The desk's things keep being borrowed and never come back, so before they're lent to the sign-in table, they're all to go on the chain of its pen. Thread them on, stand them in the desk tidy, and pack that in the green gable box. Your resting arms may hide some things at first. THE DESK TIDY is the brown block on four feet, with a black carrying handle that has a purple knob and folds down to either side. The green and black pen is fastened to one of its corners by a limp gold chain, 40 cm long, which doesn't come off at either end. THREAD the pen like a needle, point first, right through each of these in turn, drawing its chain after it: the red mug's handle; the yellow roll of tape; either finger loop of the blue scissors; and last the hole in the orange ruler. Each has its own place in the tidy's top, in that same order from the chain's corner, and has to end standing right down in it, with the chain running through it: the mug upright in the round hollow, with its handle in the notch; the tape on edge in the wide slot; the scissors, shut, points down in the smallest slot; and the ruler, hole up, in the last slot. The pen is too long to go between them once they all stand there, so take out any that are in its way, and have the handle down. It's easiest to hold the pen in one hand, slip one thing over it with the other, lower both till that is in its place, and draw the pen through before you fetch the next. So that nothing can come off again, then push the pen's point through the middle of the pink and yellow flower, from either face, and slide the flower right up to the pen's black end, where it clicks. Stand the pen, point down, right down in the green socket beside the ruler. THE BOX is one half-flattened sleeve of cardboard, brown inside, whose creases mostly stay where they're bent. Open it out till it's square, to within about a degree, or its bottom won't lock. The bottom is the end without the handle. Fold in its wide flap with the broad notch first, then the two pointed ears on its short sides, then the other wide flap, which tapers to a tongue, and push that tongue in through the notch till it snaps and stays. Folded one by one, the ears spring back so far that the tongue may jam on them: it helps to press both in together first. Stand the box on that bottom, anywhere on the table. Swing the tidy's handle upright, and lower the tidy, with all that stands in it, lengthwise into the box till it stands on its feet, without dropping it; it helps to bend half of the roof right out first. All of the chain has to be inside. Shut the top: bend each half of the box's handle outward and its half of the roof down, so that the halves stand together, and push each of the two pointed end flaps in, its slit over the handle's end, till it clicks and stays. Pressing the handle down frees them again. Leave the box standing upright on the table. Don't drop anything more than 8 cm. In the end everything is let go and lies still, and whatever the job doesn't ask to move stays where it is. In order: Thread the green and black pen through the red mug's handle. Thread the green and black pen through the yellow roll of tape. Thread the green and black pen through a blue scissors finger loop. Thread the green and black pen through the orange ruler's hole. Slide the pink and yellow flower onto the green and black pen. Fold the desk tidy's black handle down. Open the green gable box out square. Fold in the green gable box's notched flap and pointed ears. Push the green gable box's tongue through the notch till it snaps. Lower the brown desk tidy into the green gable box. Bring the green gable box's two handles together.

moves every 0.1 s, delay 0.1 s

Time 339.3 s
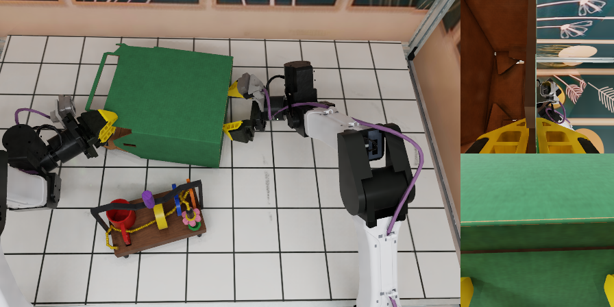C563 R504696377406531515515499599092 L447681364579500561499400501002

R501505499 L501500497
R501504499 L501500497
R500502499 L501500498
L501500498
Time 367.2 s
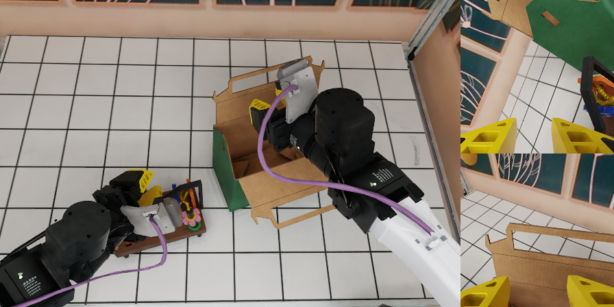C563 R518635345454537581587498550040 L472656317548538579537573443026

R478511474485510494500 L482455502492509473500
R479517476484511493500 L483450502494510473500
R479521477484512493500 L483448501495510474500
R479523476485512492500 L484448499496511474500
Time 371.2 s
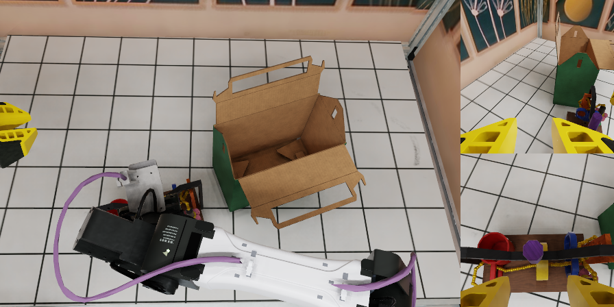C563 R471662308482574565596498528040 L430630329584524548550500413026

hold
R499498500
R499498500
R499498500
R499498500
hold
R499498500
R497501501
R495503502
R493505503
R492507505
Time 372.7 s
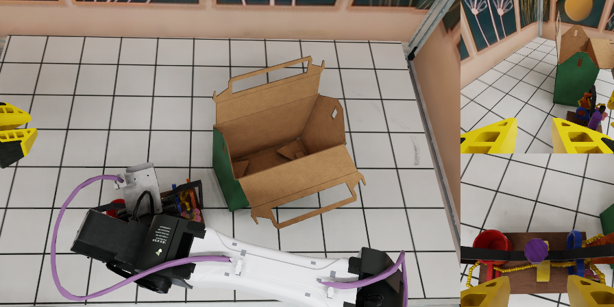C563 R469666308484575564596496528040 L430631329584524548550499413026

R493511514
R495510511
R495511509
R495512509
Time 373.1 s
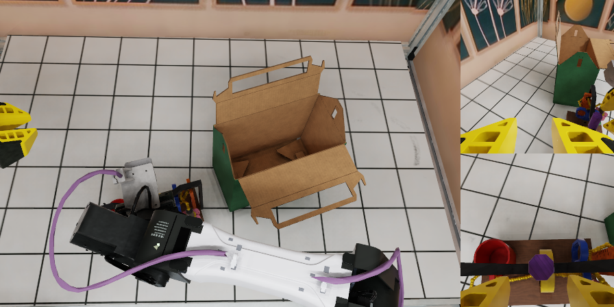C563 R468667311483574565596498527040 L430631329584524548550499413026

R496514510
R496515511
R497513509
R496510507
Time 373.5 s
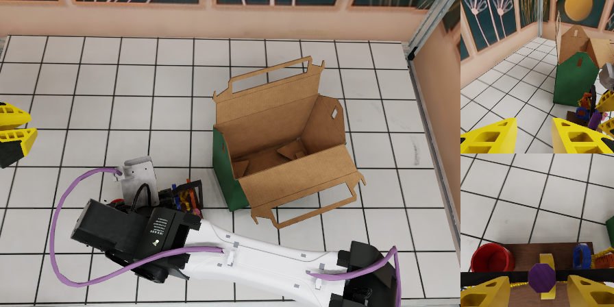C563 R467669313483573566596498527040 L430631329584524548550499413026

R497509504
R497508504
R497508504
R498508504
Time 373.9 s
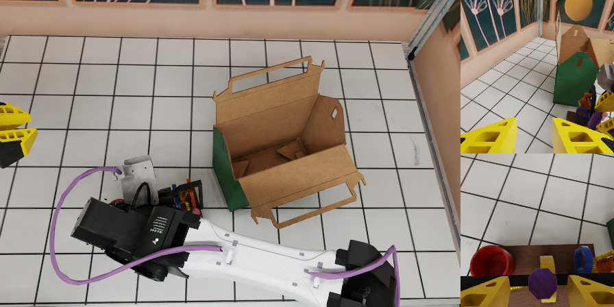C563 R467669313483573566596498527040 L430631329584524548550499413026

R498507503
R498505502
R498502501
hold
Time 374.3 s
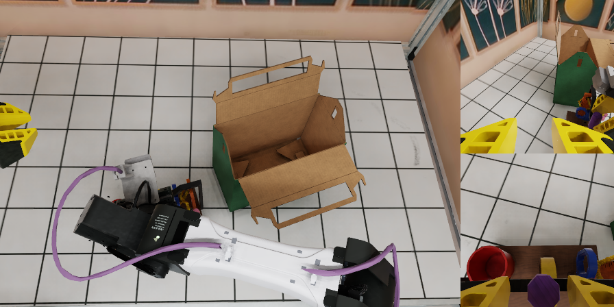C563 R467671314482574565596498529040 L430631329584524548550499413026

hold
hold
hold
R502500501500500500467
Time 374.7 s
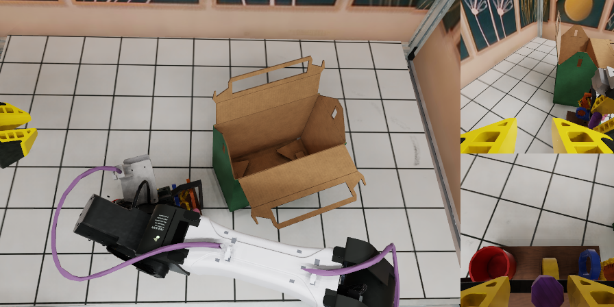C563 R466671314481574565596498529040 L430631329584524548550499413026

R502500503500500500467
R501499502500500501484
R500499499500499501490
R500492499500499501490
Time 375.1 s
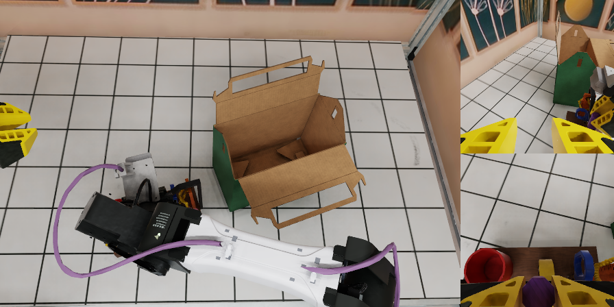C563 R467671315482574565596498528017 L430631329584524548550499413026

R500484499500499501490
R500475499500497500490
R500466498500495500490
R500451494501489500490
R501437492503484502490
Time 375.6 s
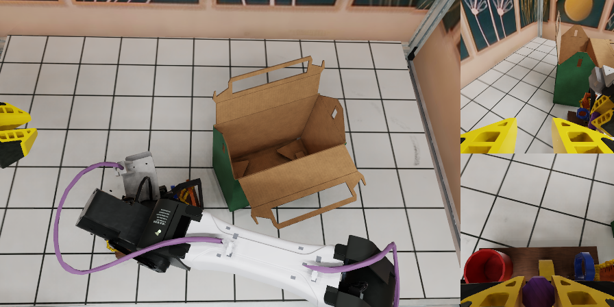C563 R467671314482577562595497531017 L430631329584524548550499413026

R501424493504480504490
R501426496506485507490
R502428498507491510490
R502417498508489512490
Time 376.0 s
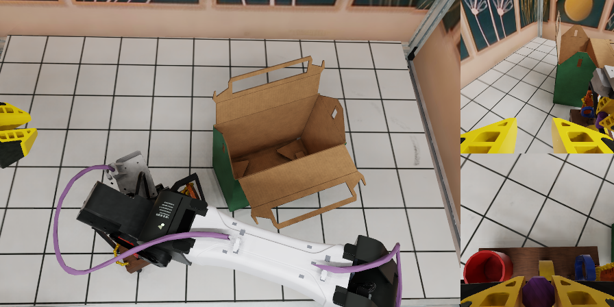C563 R468669312479581554588492546017 L430631329584524548550499413026

R501421499508492513490
R500424501509495514490
R503416498509493515490
R503422498508494514490
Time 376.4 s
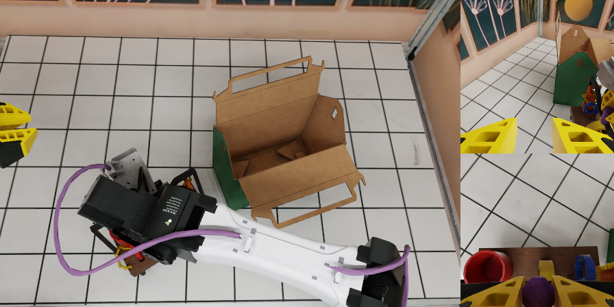C563 R468664310475582552584492553017 L430631329584524548550499413026

R503425499508495515490
R505416496508493516490
R505421498508494515490
R504425499509496515490
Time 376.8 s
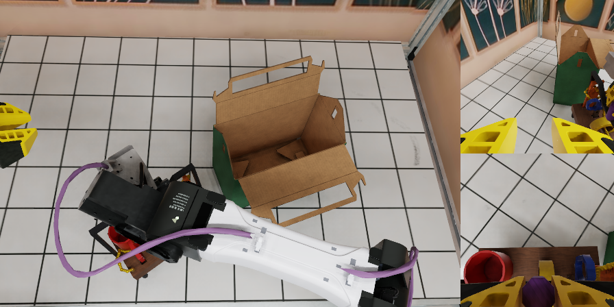C563 R468660309472583549581492558017 L430631329584524548550499413026

R507417495509494516490
R507423496508495515490
R506426497508496515490
R508417493508494516490
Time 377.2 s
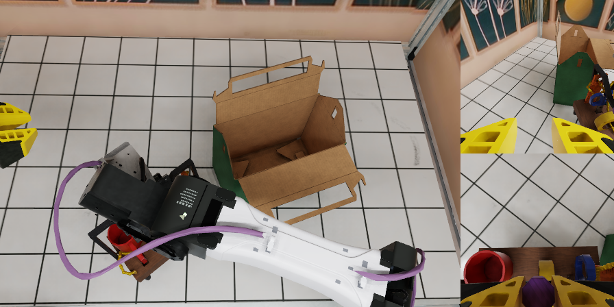C563 R468654308469583547577493563017 L430631329584524548550499413026

R508422495508495516490
R507427496508496516490
R509422493508494516490
R509428494507495515490
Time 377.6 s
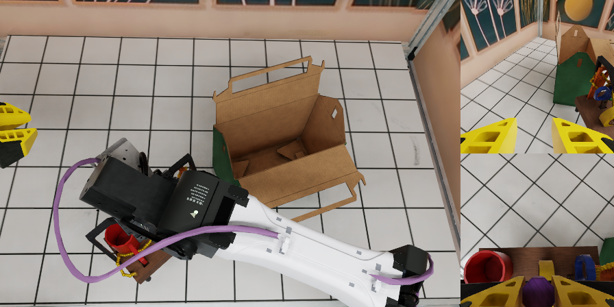C563 R469649306466583545574494567017 L430631329584524548550499413026

R512417490507492515490
R510425492507494515490
R514422488507493515490
R516423484507491514490
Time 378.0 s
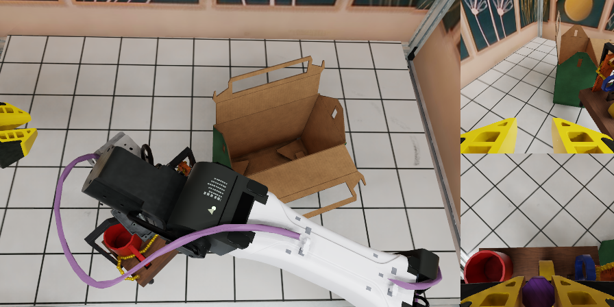C563 R470640304462582542569495572017 L430631329584524548550499413026

R515431486506493513490
R517432486506494513490
R519436486506494513490
R524439486505495512490
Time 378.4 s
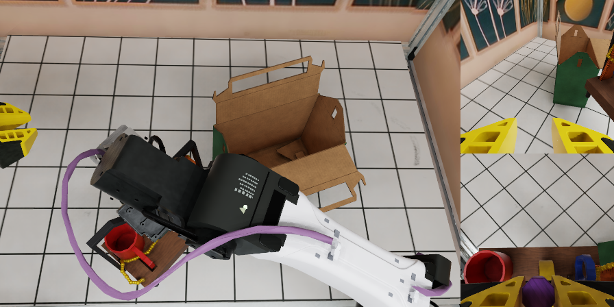C563 R473630301457581540565496576017 L430631329584524548550499413026

R527442487505497511490
R522449490505498512490
R516456494506499512490
R510462496506500512490
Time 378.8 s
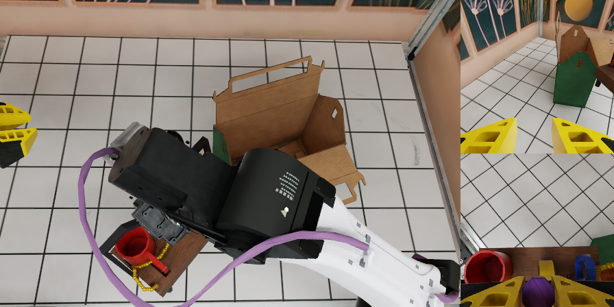C563 R478624298456581539562496578017 L430631329584524548550499413026

R508461497506500513490
R508461497506500513490
R507460497506500513490
R507461497506500513490
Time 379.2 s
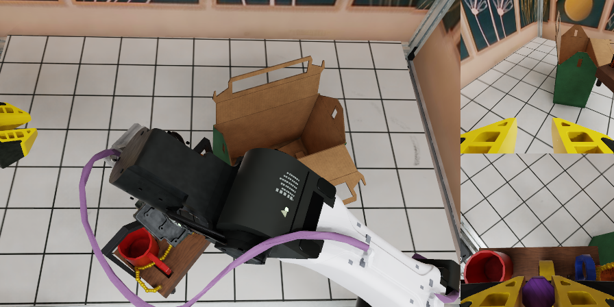C563 R479624298457582538562496578017 L430631329584524548550499413026

R507463497505500512490
R506473498504500509490
R500485500503500506490
R496500502
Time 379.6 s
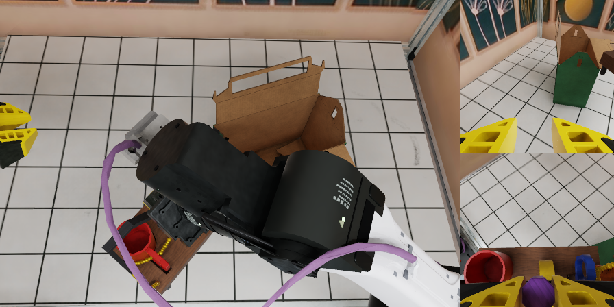C563 R482614297448575542562499578017 L430631329584524548550499413026

R491507504
R491508504
R491506504
R492504504
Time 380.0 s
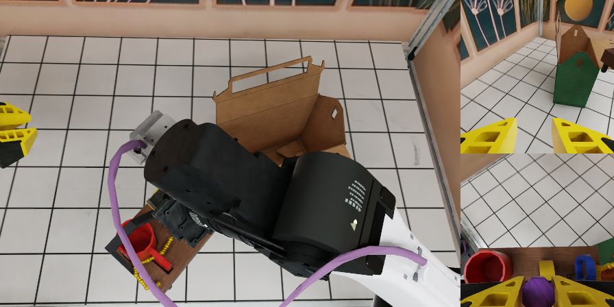C563 R483613296448574542562499578017 L430631329584524548550499413026

R494504503
R495504503
R497505502
R498504501
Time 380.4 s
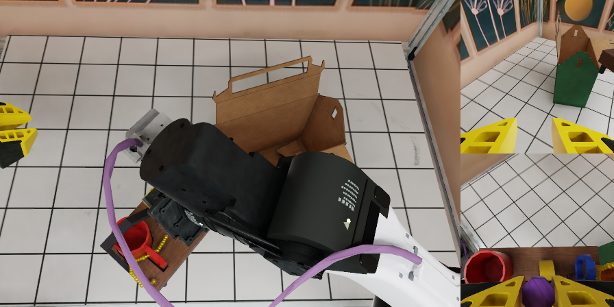C563 R481613297447573543562500578017 L430631329584524548550499413026

R498504501
R498503501
R499503501
hold
hold
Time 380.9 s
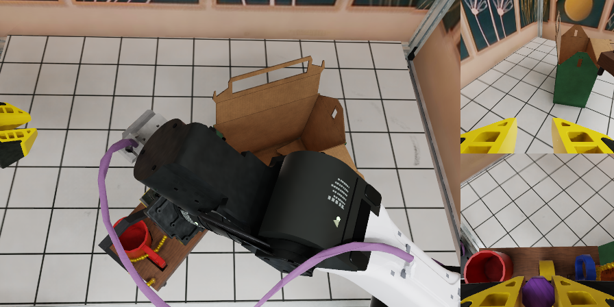C563 R481615297448574542562499578017 L430631329584524548550499413026

R501498499
R501498499
R513498502499504499490
R525498505498509498490
R536498507497512497490
R547498508496516497490
R556497509497517497490
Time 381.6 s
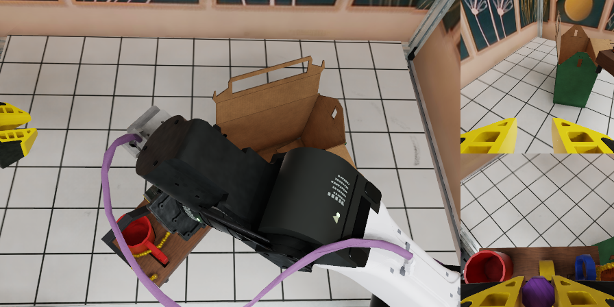C563 R483615300451575544566499575017 L430631329584524548550499413026

R561496509497517498490
R563495510498516499490
R562495511498516499490
R558497512498515499490
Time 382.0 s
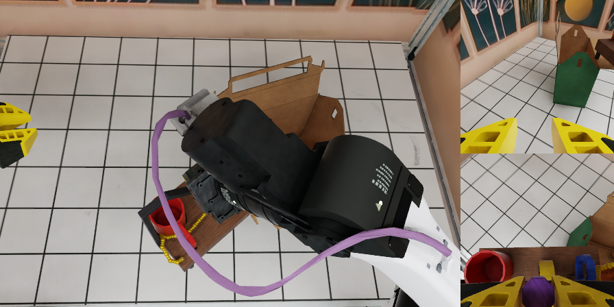C563 R496615305459576550576499565017 L430631329584524548550499413026

R553499512498515499490
R551502512498515499490
R550502512498514500490
R549500512498513500490
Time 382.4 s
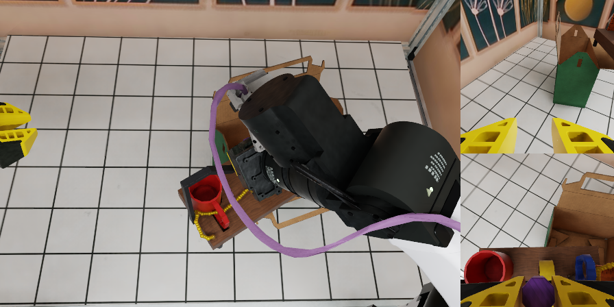C563 R510615312468577555585498552018 L430631329584524548550499413026

R546497512499512501490
R539497510499508502490
R534500507499504501490
R529500506499502501490
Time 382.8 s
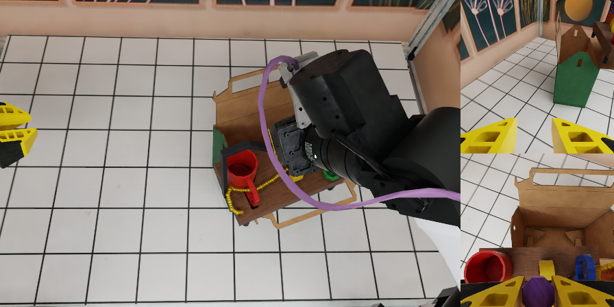C563 R524615319478577560592498538018 L430631329584524548550499413026

R524498505
R518496503500499503490
R513496502500498503490
R509496500500497503490
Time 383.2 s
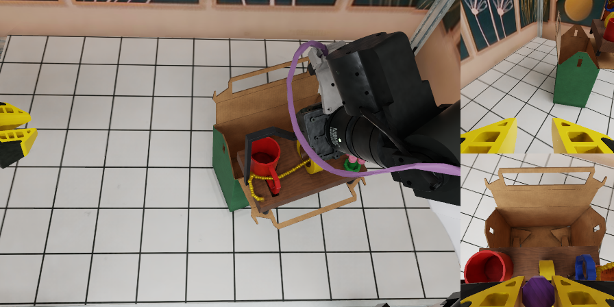C563 R533616324482578560594497533018 L430631329584524548550499413026

R507497499500497503490
R505497498500497503490
R503498498500497503490
R503498499500497503490
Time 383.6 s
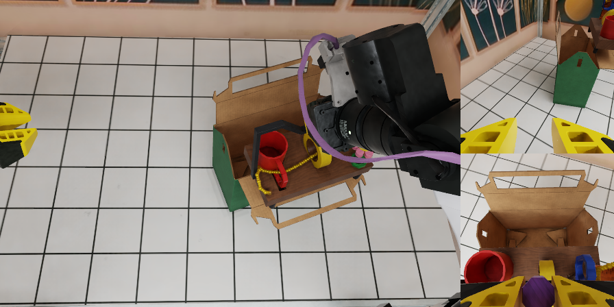C563 R536616326481578560594497533018 L430631329584524548550499413026

R503498500500497503490
R503498501500497503490
R501498499500497502490
R499499497499497502490
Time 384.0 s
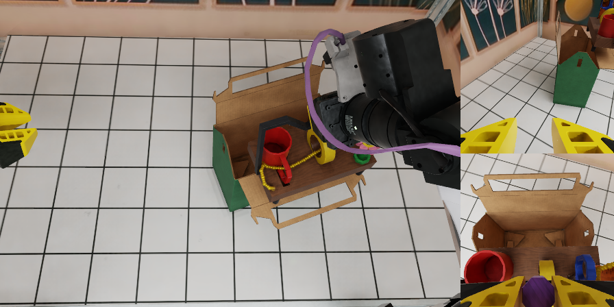C563 R537616328481577561594497533018 L430631329584524548550499413026

R497499496499497503490
R497499496499497503490
R497499496499497503490
R498499496499498503490
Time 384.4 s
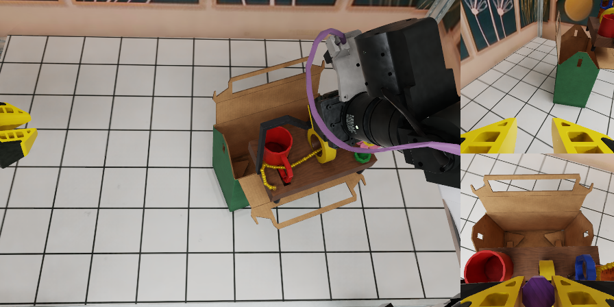C563 R537616328481577561594497534018 L430631329584524548550499413026

R498499496499498502490
R498499497
R499499497
R500499498
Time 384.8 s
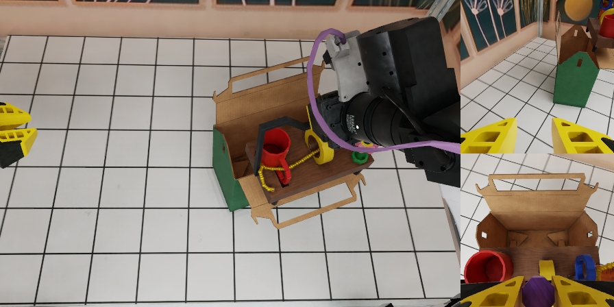C563 R537616328478577560594499535018 L430631329584524548550499413026

R501499498
R501499498
R502499498
R502499498
R502499498
R501499498
R501499498
R501499498
R501499498
hold
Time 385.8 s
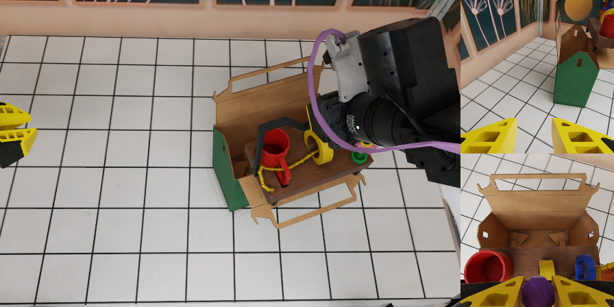C563 R537616327478577559593500536018 L430631329584524548550499413026

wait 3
R497502509
R494503518
R491504526
R488506534
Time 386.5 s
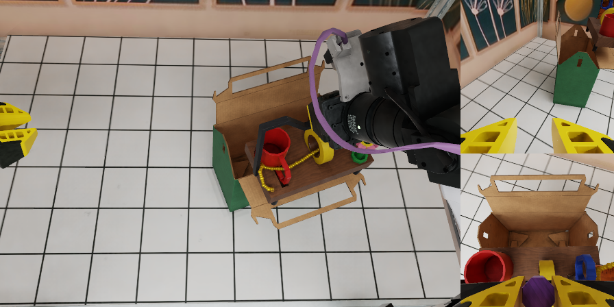C563 R537615327478577560593500536018 L430631329584524548550499413026

R486508538
R485507538
R486505534
R487503530
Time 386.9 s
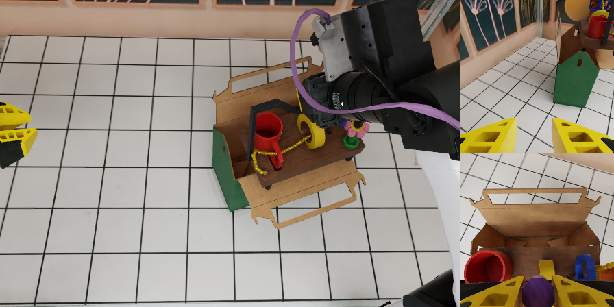C563 R534618337479579558594499535018 L430631329584524548550499413026

R489503526
R489502525
R489503524
R489503524
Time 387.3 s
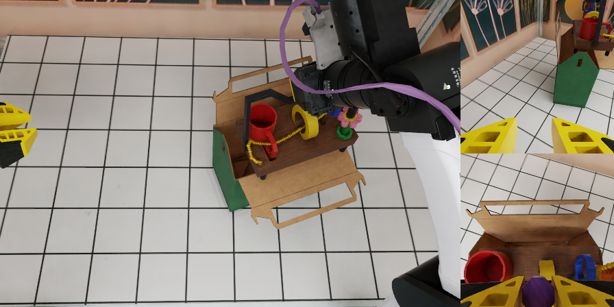C563 R532619341479579558594499535018 L430631329584524548550499413026

R490503521
R491504520
R491504520
R492504518
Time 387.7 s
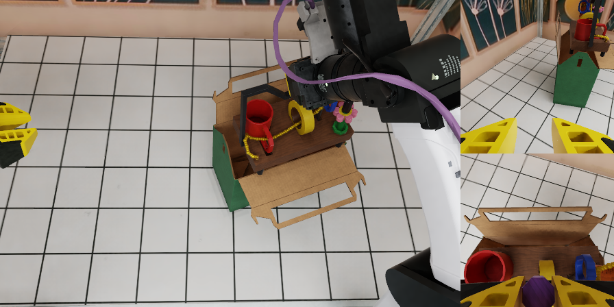C563 R531620344479579558594499535018 L430631329584524548550499413026

R492507517
R492510516
R492511515
R494509512
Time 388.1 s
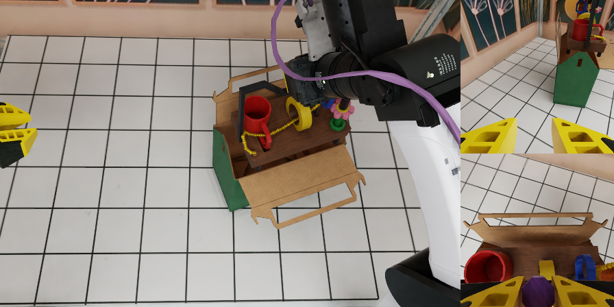C563 R531621346479578559594499535018 L430631329584524548550499413026

R495503510
R495501510
R495502509
R496502509
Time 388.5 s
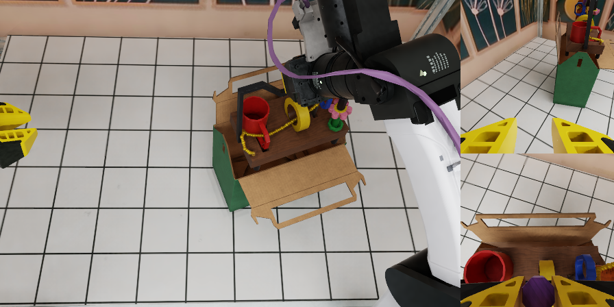C563 R530622346479578559594499535018 L430631329584524548550499413026

R496503508
R497504507
R497504505
R498504503
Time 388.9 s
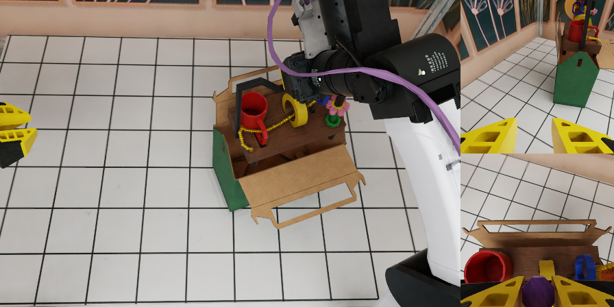C563 R530621348478577560594499535018 L430631329584524548550499413026

R499504502
R499503502
R499502501
hold
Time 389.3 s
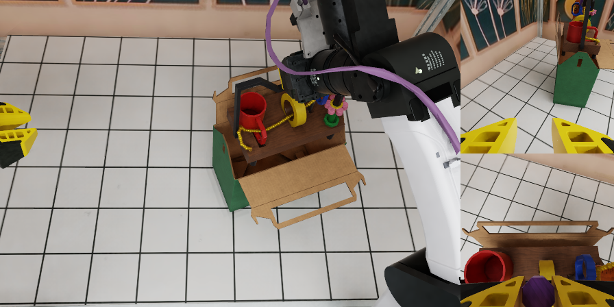C563 R529622348478577560593499536018 L430631329584524548550499413026

hold
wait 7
R501502498
R501504498
R502508497
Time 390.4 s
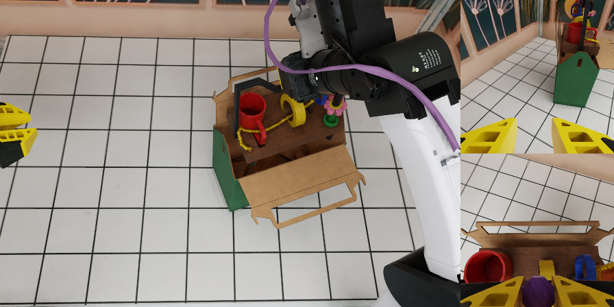C563 R529623349478578559593499536018 L430631329584524548550499413026

R503507496500501500490
R503503494
R504498493504501502490
R504497492505501503490
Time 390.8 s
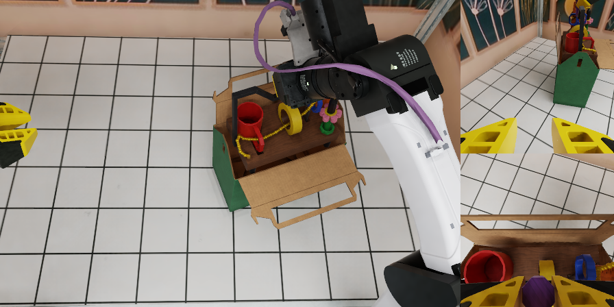C563 R529631350480581555593499536018 L430631329584524548550499413026

R504497492505501503490
R503498493505501503490
R503499495505501502490
R503504495505501502490
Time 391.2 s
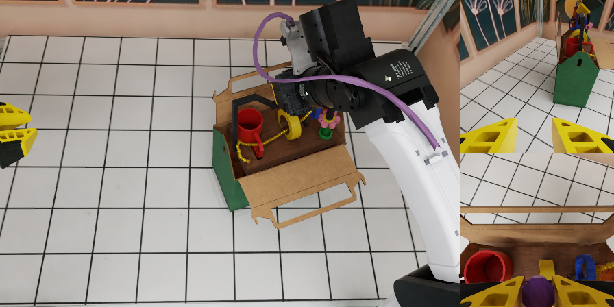C563 R529635349480581555593499536018 L430631329584524548550499413026

R503507495505501502490
R503508494505501502490
R503504495505501502490
R502499496506501503490
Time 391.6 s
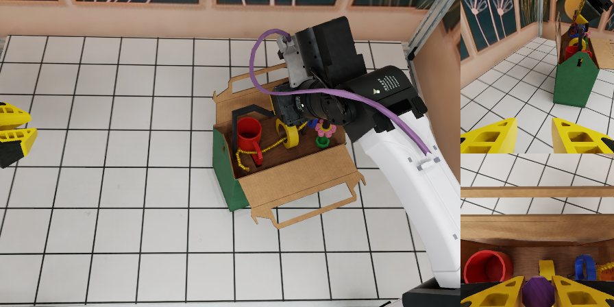C563 R529642349480581555593499536018 L430631329584524548550499413026

R502493497506501503490
R502491496506501503490
R502492495505501502490
R503494494504501502490
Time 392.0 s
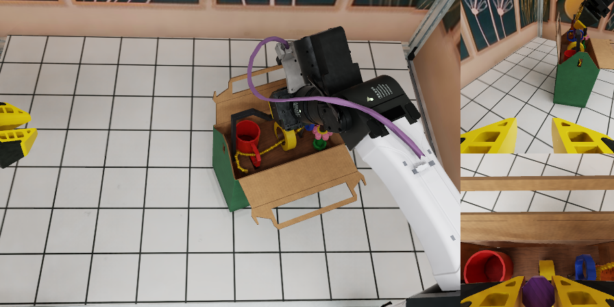C563 R529645349479580556593499536018 L430631329584524548550499413026

R503496494504501502490
R503497494504501502490
R503495494504501502490
R503490494504501502490
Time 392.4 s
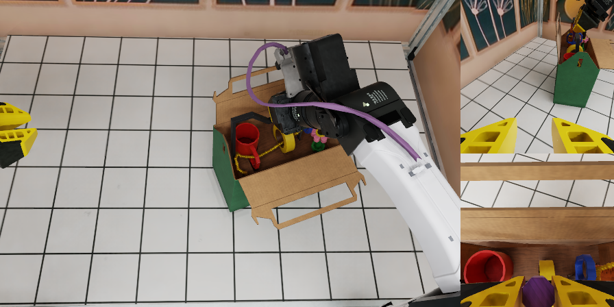C563 R529648349479580556593499536018 L430631329584524548550499413026

R503487494504501502490
R503485494504501502490
R503486494504501502490
R503486493504501502490
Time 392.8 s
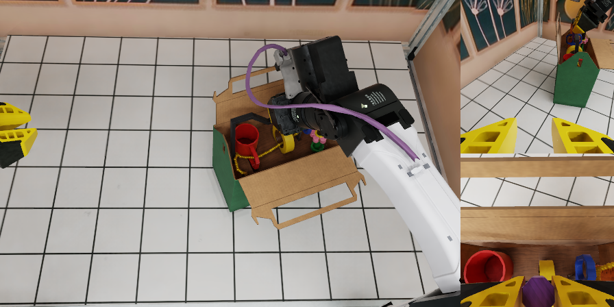C563 R529649349479580556593499536018 L430631329584524548550499413026

R503488494503501501490
R502493496
hold
R501503501
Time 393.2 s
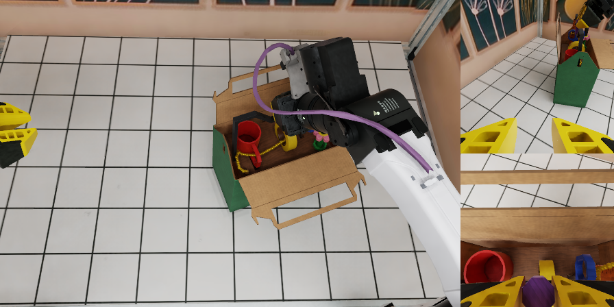C563 R530645348478577559593499536018 L430631329584524548550499413026

R501504501
R501504501
R501504501
R501504501
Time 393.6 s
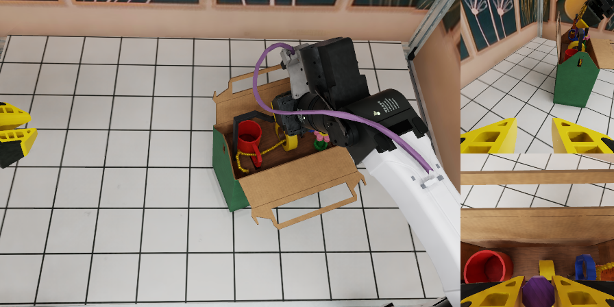C563 R530644348478577560594499535018 L430631329584524548550499413026

R500503500
R500503500
R500503500
R500503500
R499509500
R498514500
R497520500500500500490
R497521501
R496518502503499502490
